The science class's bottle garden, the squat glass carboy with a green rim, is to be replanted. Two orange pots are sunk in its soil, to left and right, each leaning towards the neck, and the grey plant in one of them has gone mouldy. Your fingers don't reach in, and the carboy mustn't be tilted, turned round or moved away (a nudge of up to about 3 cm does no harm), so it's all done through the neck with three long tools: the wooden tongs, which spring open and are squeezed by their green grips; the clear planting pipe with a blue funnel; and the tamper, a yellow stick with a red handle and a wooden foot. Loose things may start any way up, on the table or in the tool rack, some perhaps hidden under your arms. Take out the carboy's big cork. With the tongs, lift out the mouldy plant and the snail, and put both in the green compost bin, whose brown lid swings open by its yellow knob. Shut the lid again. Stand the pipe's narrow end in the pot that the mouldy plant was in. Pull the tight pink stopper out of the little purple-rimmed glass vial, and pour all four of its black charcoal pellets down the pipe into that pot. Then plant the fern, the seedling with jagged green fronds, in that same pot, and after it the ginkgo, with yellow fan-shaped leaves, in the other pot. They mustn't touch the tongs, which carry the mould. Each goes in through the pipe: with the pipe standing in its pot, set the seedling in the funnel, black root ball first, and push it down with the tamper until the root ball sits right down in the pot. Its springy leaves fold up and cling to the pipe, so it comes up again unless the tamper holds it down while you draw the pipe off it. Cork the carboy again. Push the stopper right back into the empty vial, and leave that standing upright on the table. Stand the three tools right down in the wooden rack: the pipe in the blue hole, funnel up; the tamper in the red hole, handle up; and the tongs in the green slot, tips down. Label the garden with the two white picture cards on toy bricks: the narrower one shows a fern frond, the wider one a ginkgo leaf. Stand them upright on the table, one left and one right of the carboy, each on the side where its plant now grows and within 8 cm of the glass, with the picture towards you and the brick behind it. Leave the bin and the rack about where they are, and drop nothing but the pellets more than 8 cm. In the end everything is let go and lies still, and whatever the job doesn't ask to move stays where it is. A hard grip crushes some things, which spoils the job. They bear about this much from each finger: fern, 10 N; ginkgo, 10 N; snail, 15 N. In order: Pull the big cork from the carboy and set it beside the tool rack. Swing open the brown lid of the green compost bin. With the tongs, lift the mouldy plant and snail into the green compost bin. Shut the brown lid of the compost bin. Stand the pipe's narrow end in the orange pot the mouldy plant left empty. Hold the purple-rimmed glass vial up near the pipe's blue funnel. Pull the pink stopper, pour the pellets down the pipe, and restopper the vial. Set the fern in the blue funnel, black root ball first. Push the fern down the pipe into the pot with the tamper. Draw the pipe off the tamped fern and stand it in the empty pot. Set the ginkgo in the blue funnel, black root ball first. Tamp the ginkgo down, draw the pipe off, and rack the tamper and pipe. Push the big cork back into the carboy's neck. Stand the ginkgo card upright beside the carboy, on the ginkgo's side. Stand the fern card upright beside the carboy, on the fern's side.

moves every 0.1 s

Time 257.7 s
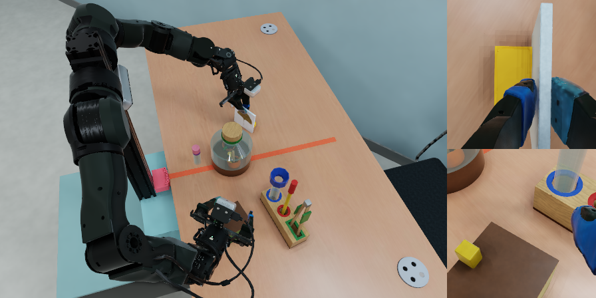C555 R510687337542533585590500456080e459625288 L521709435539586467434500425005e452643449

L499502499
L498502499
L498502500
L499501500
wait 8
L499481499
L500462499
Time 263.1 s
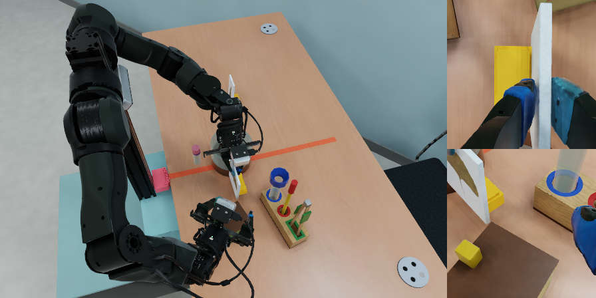C555 R510687337542533585590500456080e459625288 L510699366511587452404498474005e465647425

L504504499
L503504499499499498496
L503503499
L503503499
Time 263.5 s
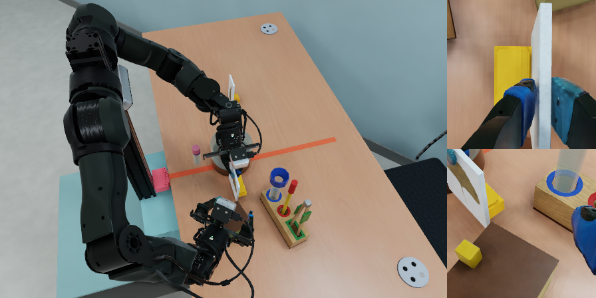C555 R510687337542533585590500456080e459625288 L510702365512587451404498474005e464648424

L503503500
L503501500
L504498499
L505496500
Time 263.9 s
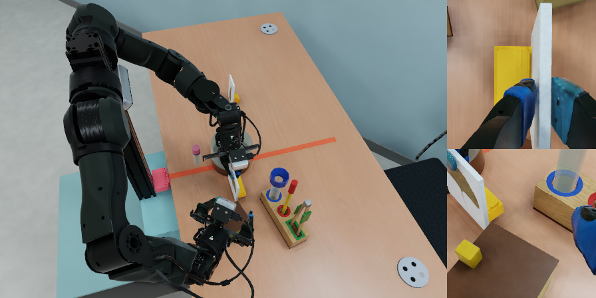C555 R510687337542533585590500456080e459625288 L510704365512587452404498473005e464649424

L505496499
L505496499
L505496499
L504497500
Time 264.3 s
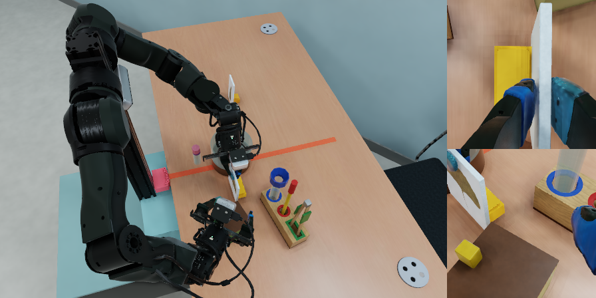C555 R510687337542533585590500456080e459625288 L510704365512586451404498473005e464649424

L503498500
L502498501
L502499501
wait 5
L500505500
L500509500
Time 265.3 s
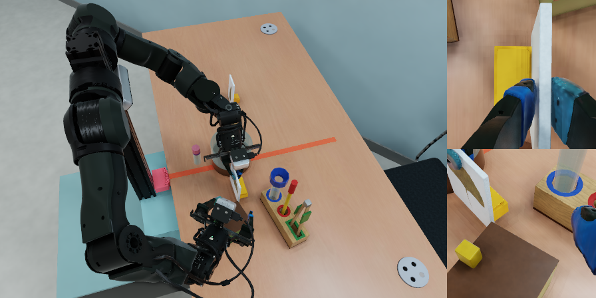C555 R510687337542533585590500456080e459625288 L511704365514586451404500473005e464648424

L498511500
L497509499
L497510498
L496508499
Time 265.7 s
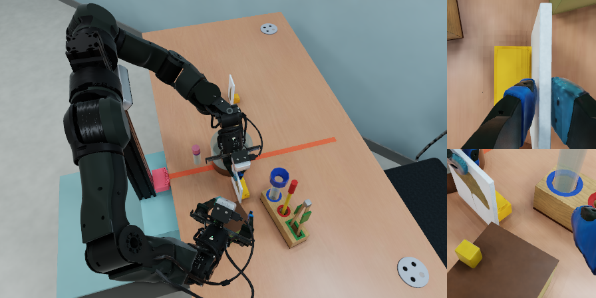C555 R510687337542533585590500456080e459625288 L512707366515586451404500472005e464649423

L496508498e495506495
L496509499e495507494
L496506497
L497503498
